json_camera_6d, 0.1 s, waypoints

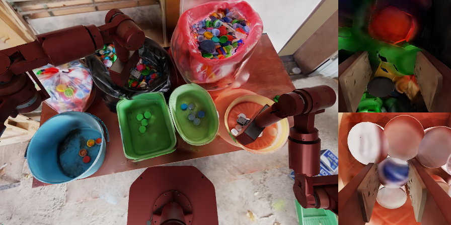R 303 82 659, 2 36 93, 70 -67 25, 23. L -174 -136 694, -11 40 91, -35 84 -41, 35. Base. Head 0 68. Camera 669, -1 -36 -93
{"right": {"position": [0.303, 0.082, 0.659], "rotation": [-0.718, -0.644, 0.265, 0.696, -0.674, 0.246], "gripper": 0.023}, "left": {"position": [-0.174, -0.136, 0.694], "rotation": [0.929, 0.366, -0.052, -0.354, 0.840, -0.412], "gripper": 0.035}, "base": [0.000, 0.000, 0.000], "head": [0.001, 1.185]}

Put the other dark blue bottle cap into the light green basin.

{"right": {"position": [0.304, 0.082, 0.659], "rotation": [-0.716, -0.645, 0.266, 0.697, -0.673, 0.246], "gripper": 0.008}, "left": {"position": [-0.176, -0.135, 0.699], "rotation": [0.934, 0.354, -0.052, -0.343, 0.846, -0.409], "gripper": 0.008}, "base": [0.000, 0.000, 0.000], "head": [0.000, 1.172]}
